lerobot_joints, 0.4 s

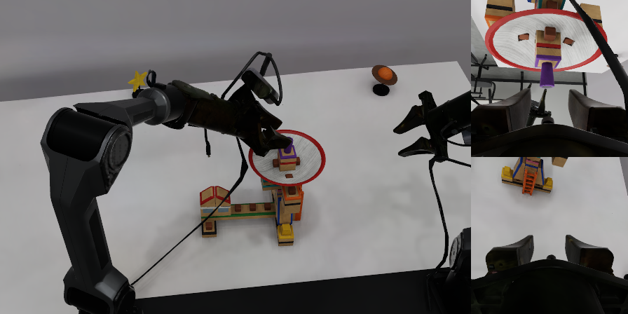R joints -25 93 -49 48 59 35, 298 -274 199, 26 59 -77, 95 -2 30, 43. L joints -32 97 -59 -73 39 100, 287 -16 261, 16 -81 -57, 98 19 1, 43. Camera -489 151 1047, 68 -7 -73, -11 -99 0
{"right_j1.pos": -24.6, "right_j2.pos": 92.6, "right_j3.pos": -48.5, "right_j4.pos": 48.1, "right_j5.pos": 58.7, "right_j6.pos": 35.1, "right_grip.pos": 43, "left_j1.pos": -31.6, "left_j2.pos": 97.3, "left_j3.pos": -59.3, "left_j4.pos": -72.5, "left_j5.pos": 38.8, "left_j6.pos": 100.5, "left_grip.pos": 44}

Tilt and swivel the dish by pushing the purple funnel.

{"right_j1.pos": -24.6, "right_j2.pos": 92.6, "right_j3.pos": -48.5, "right_j4.pos": 48.1, "right_j5.pos": 58.8, "right_j6.pos": 35.1, "right_grip.pos": 44, "left_j1.pos": -33.0, "left_j2.pos": 100.5, "left_j3.pos": -58.7, "left_j4.pos": -77.7, "left_j5.pos": 36.7, "left_j6.pos": 105.9, "left_grip.pos": 44}
